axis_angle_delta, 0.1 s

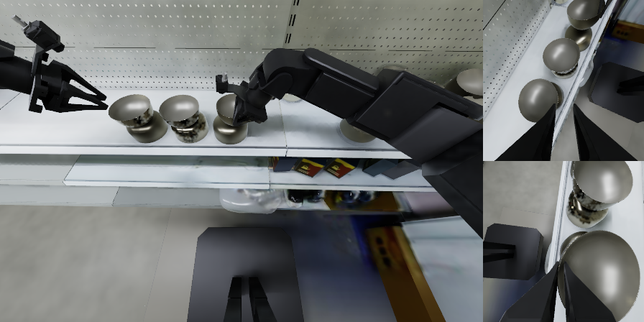R 526 37 119, 3 54 -84, 99 8 9, 8. L 504 352 205, 36 -51 -78, -90 -42 -14, 27. Base. Camera 217 24 428, 49 0 -87, 0 -100 0

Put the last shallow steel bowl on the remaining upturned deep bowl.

right position: 0.2 0.7 0.3; rotation: 0.14 -0.36 0.92 0.9; gripper: 0.0
left position: 0.0 0.0 0.0; rotation: 0.12 0.98 0.18 0.1; gripper: 2.8
